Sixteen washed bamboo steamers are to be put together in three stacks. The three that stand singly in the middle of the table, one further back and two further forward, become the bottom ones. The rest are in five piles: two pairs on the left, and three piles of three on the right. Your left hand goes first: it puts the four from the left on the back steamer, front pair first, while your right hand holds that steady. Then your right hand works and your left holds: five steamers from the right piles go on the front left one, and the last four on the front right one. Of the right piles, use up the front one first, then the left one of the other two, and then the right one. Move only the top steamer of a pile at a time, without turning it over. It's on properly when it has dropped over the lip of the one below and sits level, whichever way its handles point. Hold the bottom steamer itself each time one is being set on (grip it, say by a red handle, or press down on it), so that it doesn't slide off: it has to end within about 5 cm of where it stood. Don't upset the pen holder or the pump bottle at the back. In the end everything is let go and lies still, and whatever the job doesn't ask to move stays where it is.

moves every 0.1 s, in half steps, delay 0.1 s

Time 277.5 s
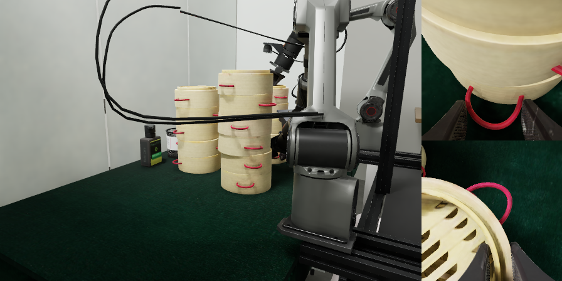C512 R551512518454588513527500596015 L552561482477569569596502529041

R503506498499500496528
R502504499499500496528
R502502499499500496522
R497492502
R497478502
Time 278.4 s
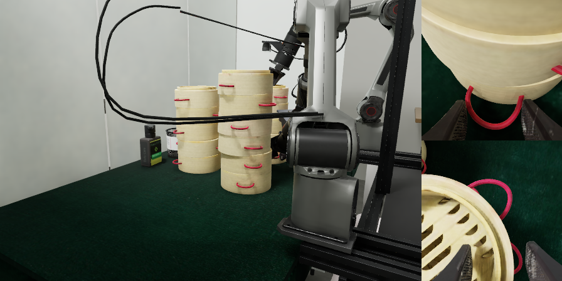C512 R552509517458590511526500596042 L552561482477569569596502529041

R509418498504502512500 L500500500500500500522
R524414495505502516500 L500500500500500500522
R542420489506502521500 L498500501500500500519
R554430485508502524500
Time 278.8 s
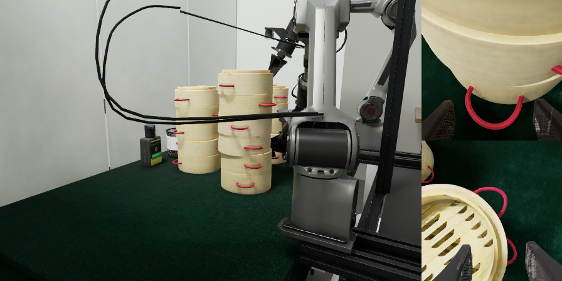C512 R554498517455588512526500597042 L552561482477568569596502529060

R550450487506502521500 L501494494
R541468492505500516500 L506490488
R525480496503500510500 L510478473
R512484499503500508500 L512468459
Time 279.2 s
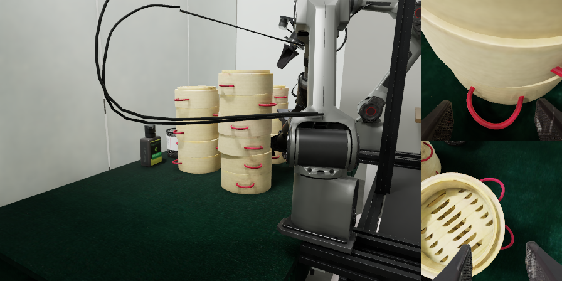C512 R561492514447584514526501597042 L552560481477568569595501530061

R506486501503502508500 L518460451
R504486502503502508500 L518460454
R501486502502502506500 L516466461
R500484503503502508500 L512472466
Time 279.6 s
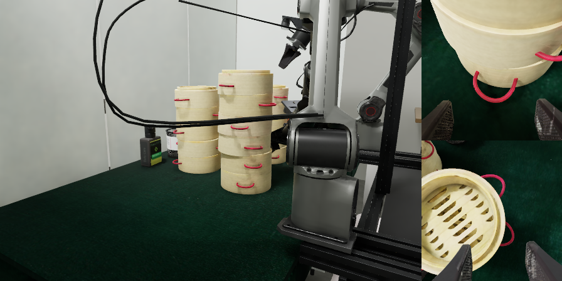C512 R562492514447584514526501597042 L554553476477568570595501530061

R500484503503502508500 L511478472
R500484503503502508500 L509480476
R500484503503502508500 L509484478
R500484503503502508500 L508486481
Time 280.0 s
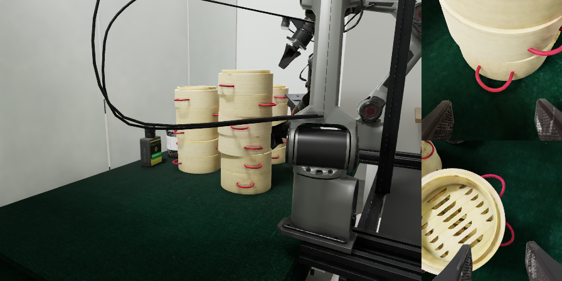C512 R562492514447584514526501597042 L555548472477568570595501530061

R500486503502502506500 L508492484
R500490503 L506494485
R498494501 L508492484
R498494501 L508490484
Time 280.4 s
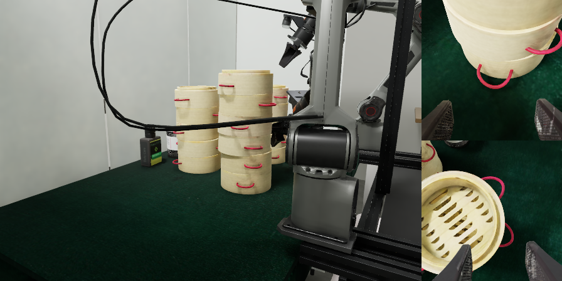C512 R562491514446583514526500597042 L555546470477568570595501530061

R500494503 L508494487
R498494501 L506500491
R498494501 L504502492
R498496501 L505504494
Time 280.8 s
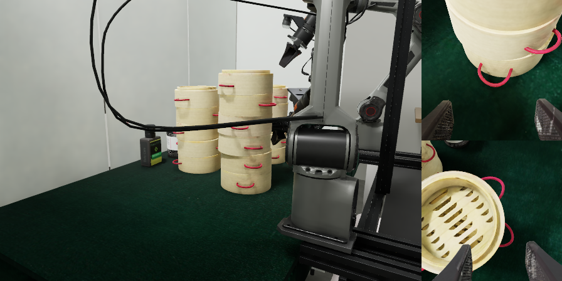C512 R562491514446583514526500597042 L555545470477568570595501531061

R497494502 L505504494
R497494502 L505504494
R498494501 L505504494
R498494501 L505504494
R498496501 L505504494
R498494501 L505504494
R498494501 L505502494
R498494501 L505500496
R498496501
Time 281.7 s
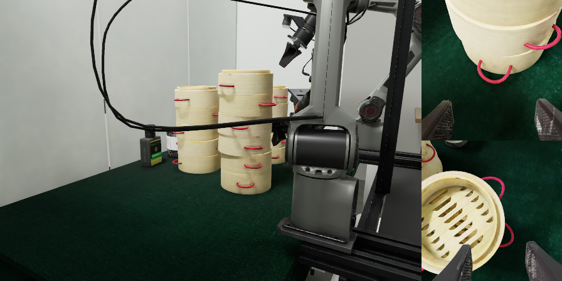C512 R562491514445583514526500597042 L556546469477568570595502530061

R498496501
R498496501
R498496501
R498496501
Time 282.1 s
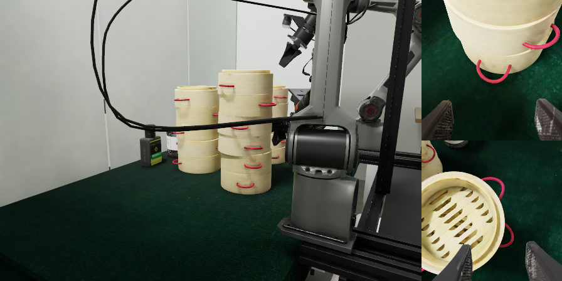C512 R562491514445582515526500597042 L556546469477568570595502530061

R498496501
hold
R498496501
hold
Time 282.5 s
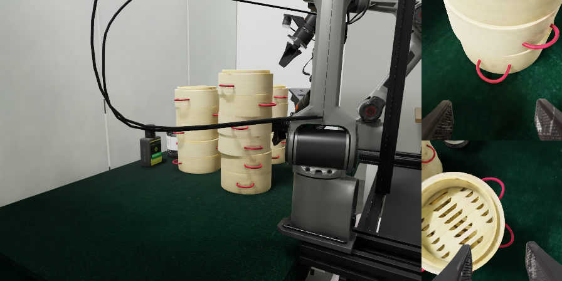C512 R562491514445582515526500596042 L556545469477568570595502530061

R498496501
hold
hold
hold
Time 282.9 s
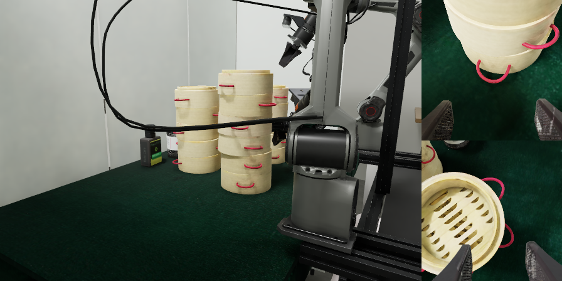C512 R562490514445582515526500596042 L556545469477568570595502530061

done
